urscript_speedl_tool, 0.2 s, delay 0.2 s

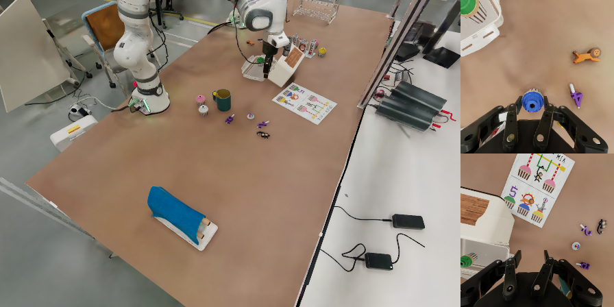R 169 715 1029, -2 100 -3, -26 -4 -96, 58. L 272 827 1529, 0 100 0, -52 0 85, 52. Camera 858, -2 81 59, 100 3 0

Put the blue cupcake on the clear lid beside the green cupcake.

speedl(in_tool([0.024, 0.095, 0.006, -0.01, 0.01, 0.14]), a=5) # right
rq_move(121) # right
speedl(in_tool([0.002, 0.000, -0.001, 0.00, 0.00, 0.00]), a=5) # left
rq_move(104) # left
